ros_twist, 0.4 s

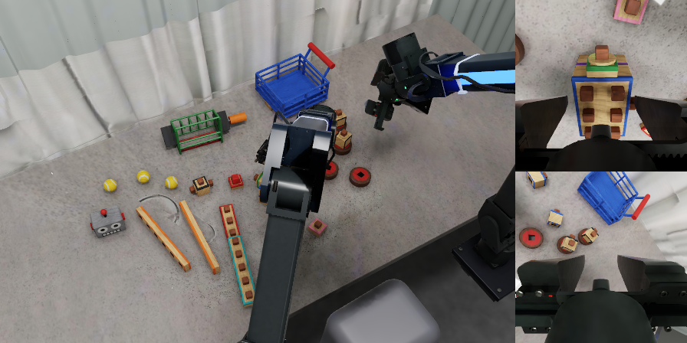R 406 -269 219, 63 -8 -77, 54 -66 51, 45. L 366 -43 70, 21 13 -97, -51 86 0, 77. Camera -169 354 1037, 51 -29 -81, -51 -86 -1

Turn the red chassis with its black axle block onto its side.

right_twist: {linear: {x: 0.000, y: 0.000, z: 0.000}, angular: {x: 0.00, y: 0.00, z: 0.00}}
right_gripper: {position: 0.046}
left_twist: {linear: {x: 0.029, y: 0.063, z: 0.073}, angular: {x: -0.04, y: 0.06, z: -0.42}}
left_gripper: {position: 0.075}
